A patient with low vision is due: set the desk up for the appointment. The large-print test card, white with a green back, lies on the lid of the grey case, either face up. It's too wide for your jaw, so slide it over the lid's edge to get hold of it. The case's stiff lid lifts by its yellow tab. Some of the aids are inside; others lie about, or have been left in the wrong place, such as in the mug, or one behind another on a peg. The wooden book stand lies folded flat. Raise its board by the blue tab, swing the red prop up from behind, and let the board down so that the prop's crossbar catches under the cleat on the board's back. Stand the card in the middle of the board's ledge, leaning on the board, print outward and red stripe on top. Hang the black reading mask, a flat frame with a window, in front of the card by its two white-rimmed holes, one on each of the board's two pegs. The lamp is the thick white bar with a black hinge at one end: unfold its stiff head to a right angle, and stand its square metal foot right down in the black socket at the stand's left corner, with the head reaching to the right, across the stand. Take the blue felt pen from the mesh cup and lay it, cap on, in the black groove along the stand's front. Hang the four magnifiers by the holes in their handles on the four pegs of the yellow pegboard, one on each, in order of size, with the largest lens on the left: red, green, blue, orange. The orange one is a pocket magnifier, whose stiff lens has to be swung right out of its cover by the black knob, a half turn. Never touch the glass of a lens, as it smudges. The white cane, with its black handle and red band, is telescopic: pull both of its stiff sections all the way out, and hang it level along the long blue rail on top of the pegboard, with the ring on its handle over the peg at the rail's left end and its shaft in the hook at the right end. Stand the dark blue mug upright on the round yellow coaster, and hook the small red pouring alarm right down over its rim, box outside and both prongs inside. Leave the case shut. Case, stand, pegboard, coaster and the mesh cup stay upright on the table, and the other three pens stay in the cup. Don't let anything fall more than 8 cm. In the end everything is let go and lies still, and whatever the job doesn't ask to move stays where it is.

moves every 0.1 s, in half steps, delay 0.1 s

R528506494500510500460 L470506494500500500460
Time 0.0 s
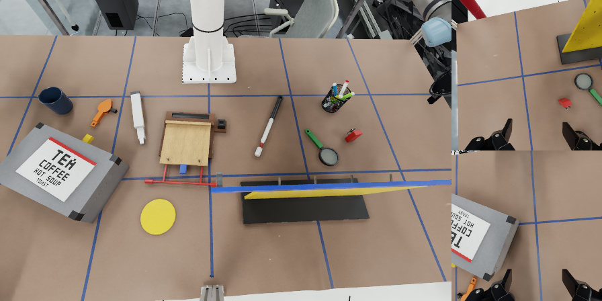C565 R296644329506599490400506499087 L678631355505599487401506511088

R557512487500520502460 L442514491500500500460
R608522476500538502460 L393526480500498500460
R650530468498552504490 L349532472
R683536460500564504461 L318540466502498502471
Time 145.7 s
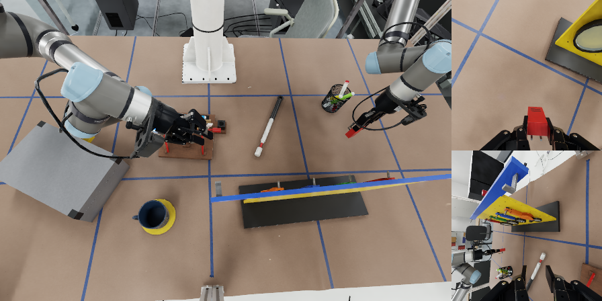C565 R497629324582557497443581489038 L630668354477595481416471454035

R598372648501494416500 L297406483480476603490
R583390627500494428500 L290424494492492608490
R568408606501496440500 L288436502500504608490
R546436573500496458500 L287434506514510609490
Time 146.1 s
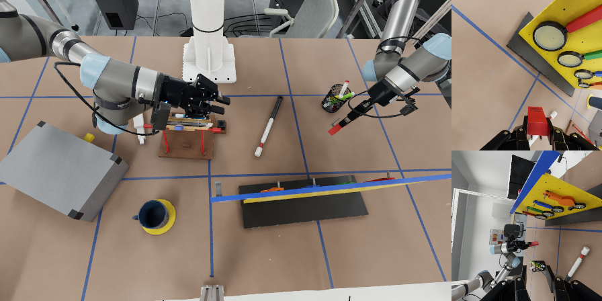C565 R508615340596527499473595487038 L605657351442576469442435451035

R530460546501498474500 L285430508524514608490
R517478527501498486500 L289414504542512605490
R509490515500500494500 L294402501557512599490
R506496508 L304388495573510592490
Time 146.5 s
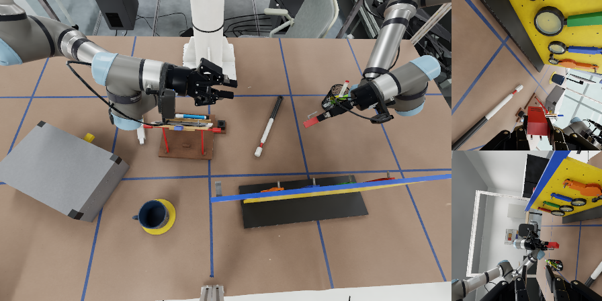C565 R511610345599517500483598487038 L579648351413545479472421445035

R504498504 L312378490583510585490
R504498504 L323370484592512577490
L329364480598512572490
L339364479598512568490
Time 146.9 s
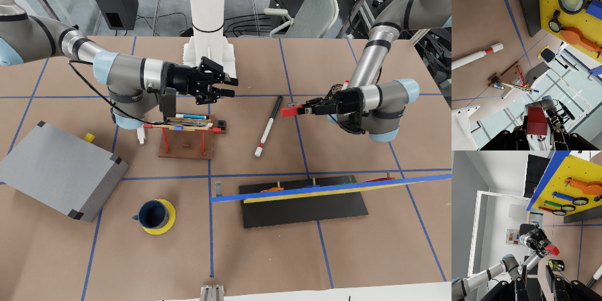C565 R511609346599516500484598487038 L559636350402520492493436424035

L345366477599512564490
L369384481585510555490
L389402484574510546490
L424432490550508531490
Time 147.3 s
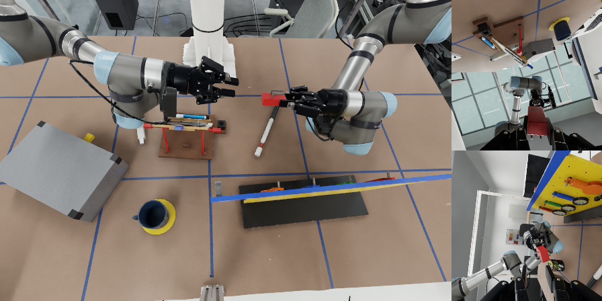C565 R512609346599516500484598487038 L539618347400493499503474404035

L452456493531506520490
L472476496517504511490
L486488497508502504490
L492494500
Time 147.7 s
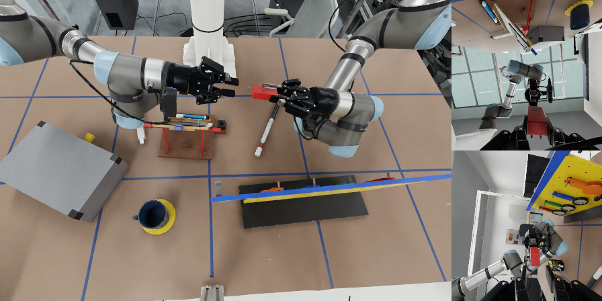C565 R512609346599516500484598487038 L534614346401485500502486401035

L496498500
hold
hold
hold
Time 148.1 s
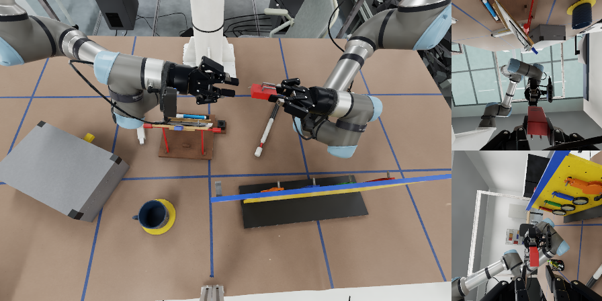C565 R512609346599517500484598487038 L533613346401484500502487401035

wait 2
R520504499
R540506502
R568510504
R590514507
R592516507
R586516507
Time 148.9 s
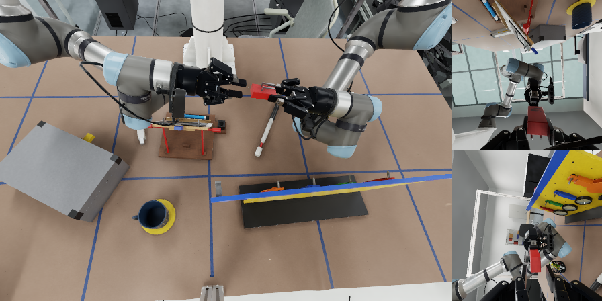C565 R518610346599516500484598487038 L533613346401484500502487401035

R564512506
R542508504
R524506503
R514504505
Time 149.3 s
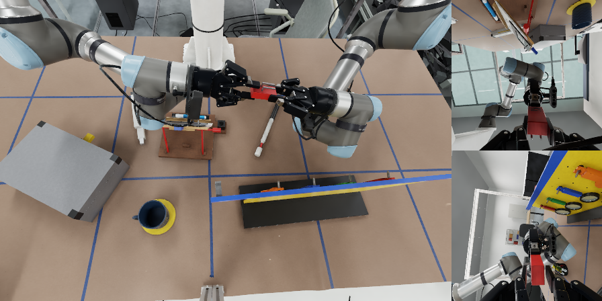C565 R526611346599516500484598487038 L533613346401484500502487401035

R508504504
R504502504
hold
hold
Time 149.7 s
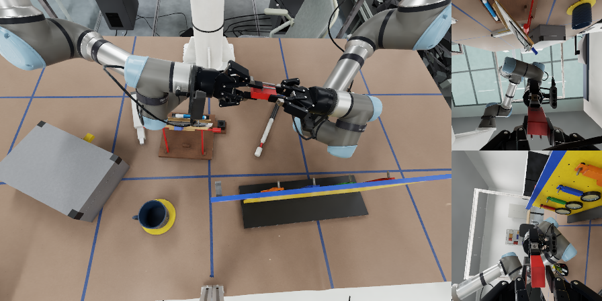C565 R527612347599516500484598487038 L533613346401484500502487401035

hold
hold
R498500500498500500462
R498500500498500500462
R498500500498500500462
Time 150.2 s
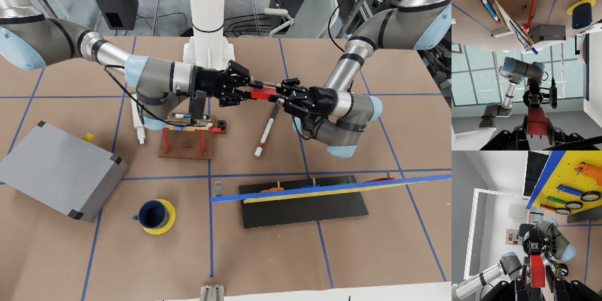C565 R528612347599516500484598487038 L533613346401484500502487401035

hold
R498502500500500500474
R498502500500500500477
R498502500500500500477
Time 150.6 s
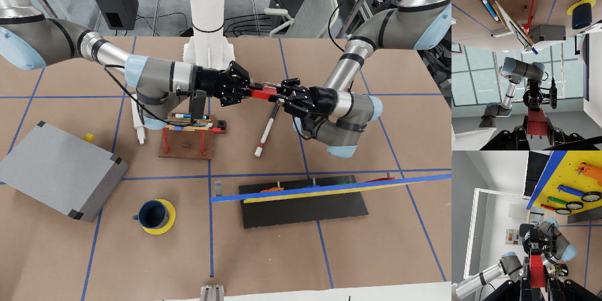C565 R528612347599516500484598486023 L533613346401484500502487401035

R498502500500500500477
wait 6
L498498498500500500519
L498498498500500500519
L526504499500498500519
L556510499500498500519
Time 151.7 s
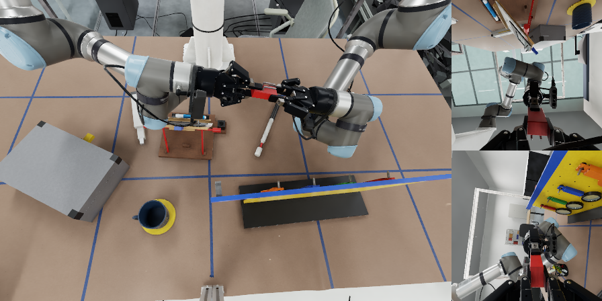C565 R528612347599516500484598487023 L533613346401484500502487401037

L581540517513488485515
R496500498 L600568534526478467500
R475512483506506508490 L591598557539466448500
R456526467511514517490 L576618574550458435500
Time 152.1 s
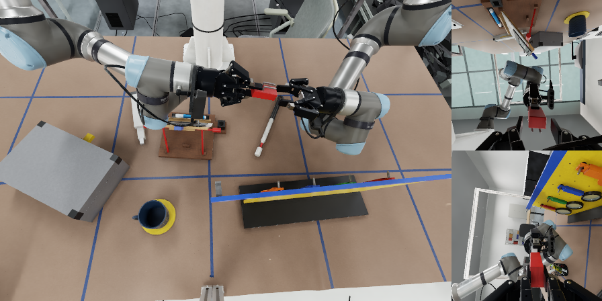C565 R528612347599517500484598487023 L543619349400492494507493400054

R419546441520524531490 L559632587558452425500
R390560420528534544490 L551640597563448419500
R365574402535542554490 L547642599563446415500
R350584391539546560490 L546644603565446413500
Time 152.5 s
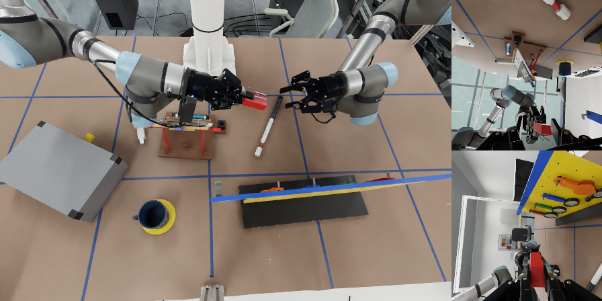C565 R518618340595530492469595498023 L550635359407527476528512405054

R340590387540548564490 L546644605565446413500
R334592385542550566490 L548644605565446413500
R330592382542550566490 L550642607565446413500
R328592384542552566490 L550642607565446413500
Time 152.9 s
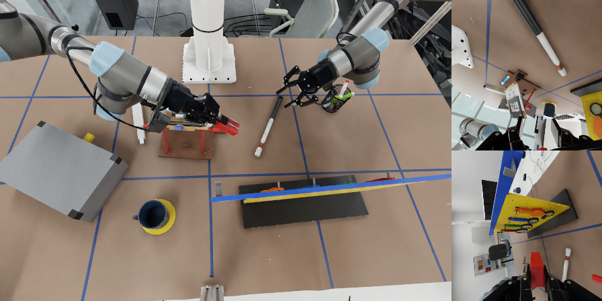C565 R502628328583554483449584518023 L554650369426560469552521417054

R328592384542552568490 L552640609565446413500
R326592384542552568490 L552640609563446413500
R326590386544552569490 L552634609563448415500
R326590386544552567490 L550628607561450417500
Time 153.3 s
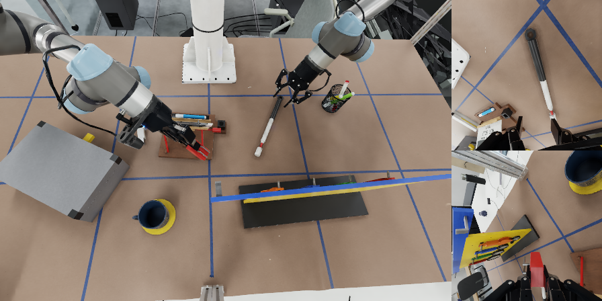C565 R482640314559578479435561544022 L559668381460589477576518437054

R330588386542552566490 L541608592552456431500
R330588386542552566490 L534588578543464440500
R336582391540548564490 L523558553530474460500
R342578395541546562490 L514536535517484475500
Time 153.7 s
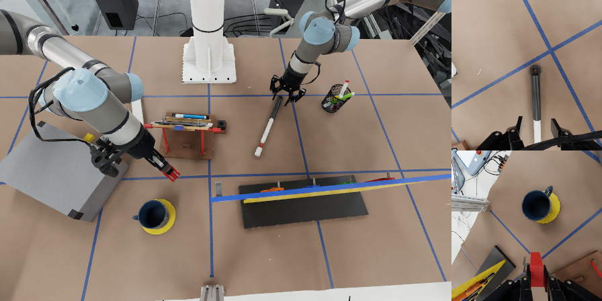C565 R461652300530594485433532567023 L565681392491599494590505456054

R367564412533540552490 L509522519511492487500
R388552428528534544490 L503512510504496492500
R425532452518522529490 L502506506
R452518469511514519490 L500504502
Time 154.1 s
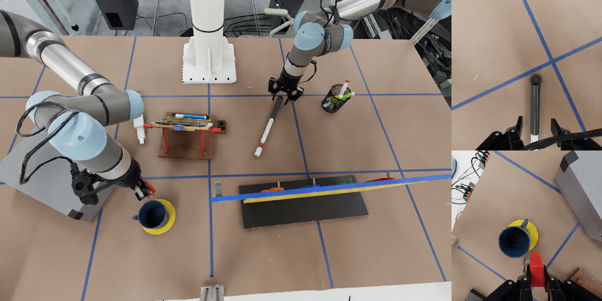C565 R443662289504600498442504582022 L566685395500600500592500461054

R473506480505508510490
R487500489504504504490
R494496492
R496496494
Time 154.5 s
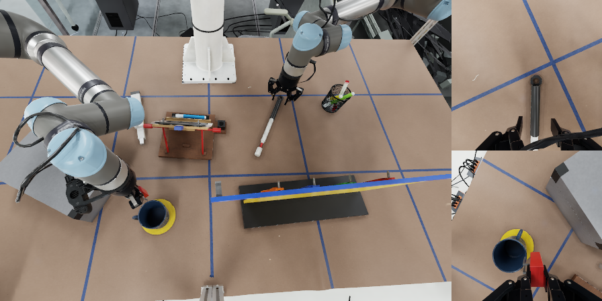C565 R440663287500600500445500583022 L566685396501600500592499461054

R498496496
R500496498
hold
hold
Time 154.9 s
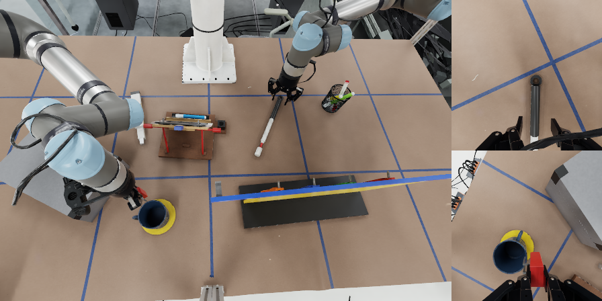C565 R440663286500600501445499584022 L566685395501600500592500461054

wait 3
R502514498498500500490 L502500500500500500491
R504528496496500500490 L502498500500500500491
R504536494 L502500500500500500491
R504544496
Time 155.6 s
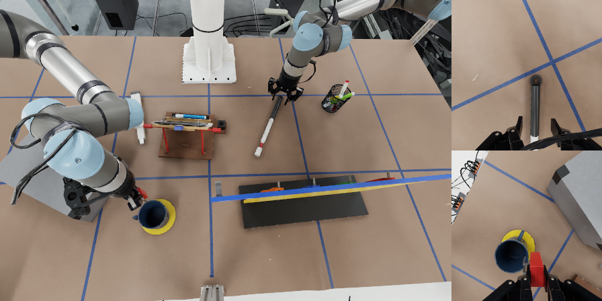C565 R441663286501600499445501584022 L566685395500600500592500461047

R502550498
R500554500
R500554502
R500554504
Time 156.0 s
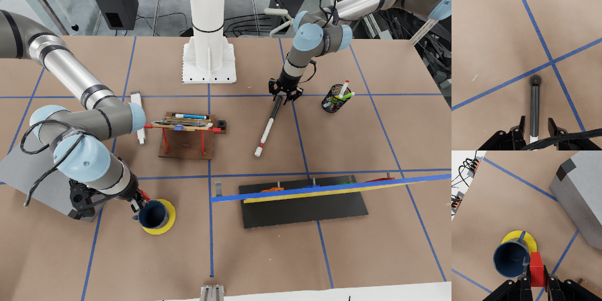C565 R441668285501600499445502584022 L566685395500600500592500461045

R500550504
R498546504
R498534504
R498524504
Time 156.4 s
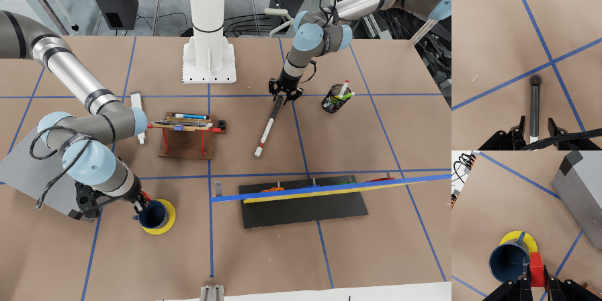C565 R441673285501600499445502584022 L566685395500600500592500461045

R498516504
R498512504
R498510504
R498508504
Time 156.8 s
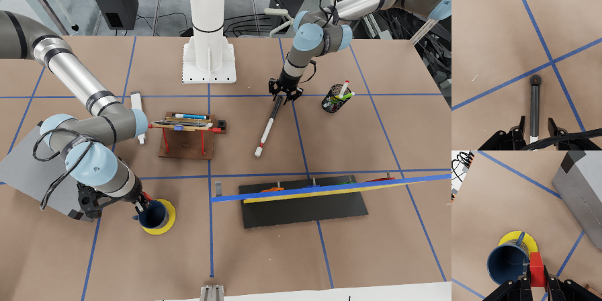C565 R441675285501600499445502584022 L566685395500600500592500461045

R498506502
hold
hold
hold
